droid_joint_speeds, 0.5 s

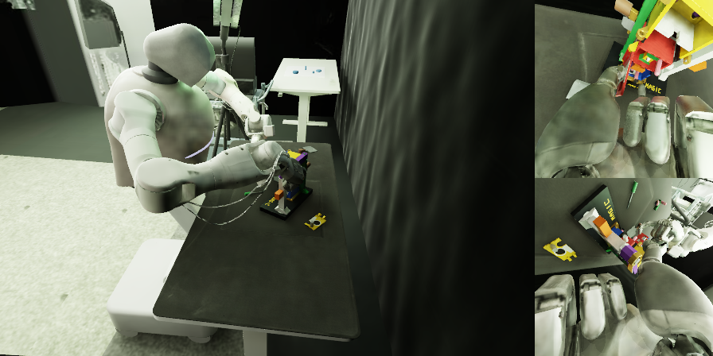R joints 73 -57 19 99 -71 27 -23, 464 -120 200, -22 54 -82, -95 6 29, 94, tips -67 -41 197, -70 -153 196, -28 -79 96, -7 -84 89, 10 -90 78. L joints 57 -58 13 105 120 -41 6, 421 103 119, 80 -47 -38, -59 -74 -32, 41, tips -46 69 196, -45 119 196, -25 77 97, -6 79 93, 13 85 83. Camera 473 -1095 816, -6 84 -53, 100 7 0

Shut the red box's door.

[0.00, 0.00, 0.00, 0.00, 0.00, 0.00, 0.00, 0.00, 0.000, 0.000, 0.000, 0.000, 0.000, 0.000, 0.000, 0.000, 0.000, 0.000, 0.000, 0.000, 0.000, 0.000, 0.000, 0.08, 0.03, -0.12, 0.05, 0.06, 0.10, 0.06, 0.55, 0.000, 0.000, 0.000, 0.000, 0.000, 0.000, 0.000, 0.000, 0.000, 0.000, 0.000, 0.000, 0.000, 0.000, 0.000]
